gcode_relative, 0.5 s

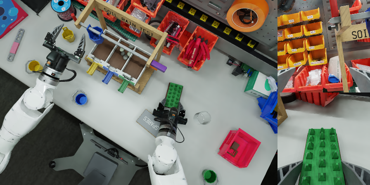R 659 -185 24, 80 17 -57, 20 -98 0, 58. L 691 290 212, 98 0 18, 2 -99 -16, 81. Camera 488 -102 921, 16 8 -98, 47 -88 0

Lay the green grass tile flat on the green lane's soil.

T1 G91 G1 X1.6 Y14.4 Z69.8 A-0.7 B-0.3 C-3.1 S45.3
